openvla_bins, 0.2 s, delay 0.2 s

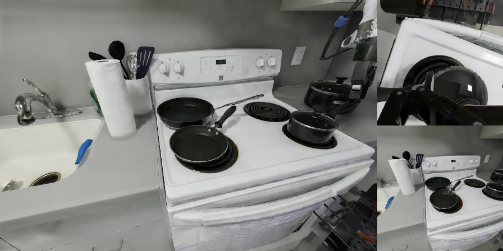R 539 -85 479, -5 97 23, -83 9 -55, 89. Camera 373, -2 -84 -53

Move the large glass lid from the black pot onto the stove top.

139 117 140 137 151 137 255
